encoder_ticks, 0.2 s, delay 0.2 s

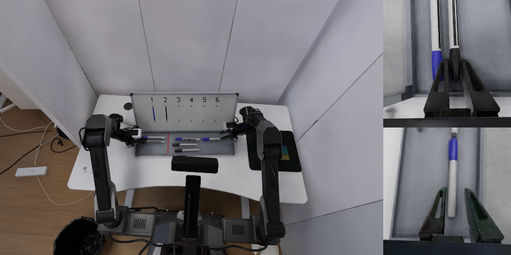R joints 9 143 -115 47 43 -88, 448 -142 62, -1 71 -70, 99 13 11, 25. L joints 11 132 -75 24 -46 101, 392 288 30, 17 -68 -71, -98 -6 -17, 16. Camera -109 5 1059, 51 2 -86, 8 -100 3
2145,3680,735,2586,2537,1043,25,2175,3553,1193,2320,1520,3194,16

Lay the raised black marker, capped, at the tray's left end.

2155,3724,754,2523,2529,1062,25,2176,3532,1188,2346,1520,3195,30
